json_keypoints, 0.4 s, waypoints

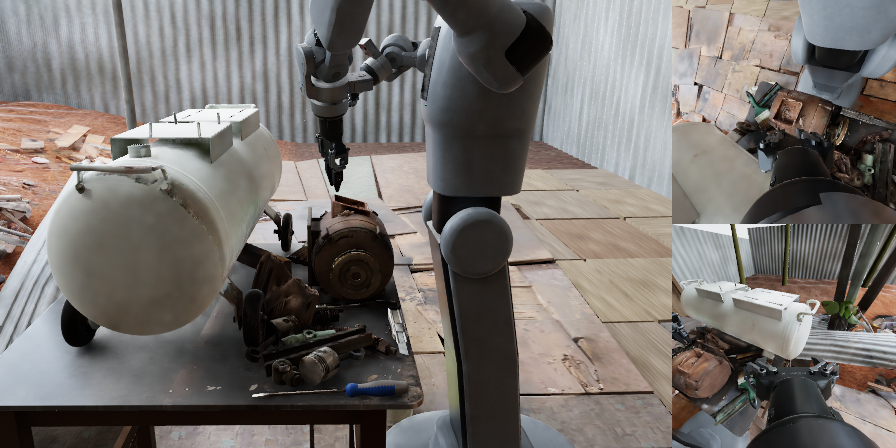R 304 -462 343, 76 30 -58, 37 -93 1, 102. L 281 -31 252, -6 -34 -94, -37 88 -30, 27. Camera 327 1257 572, -4 -95 -30, -100 4 0
{"right": {"points": [213.0, -498.5, 412.6, 281.1, -405.7, 342.9, 326.7, -518.7, 343.6]}, "left": {"points": [288.6, 9.9, 364.4, 272.3, -10.5, 244.9, 289.8, -51.8, 258.8]}}

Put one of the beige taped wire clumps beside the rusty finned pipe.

{"left": {"points": [278.0, -42.1, 360.7, 268.0, -39.3, 239.0, 275.5, -83.8, 245.9]}}
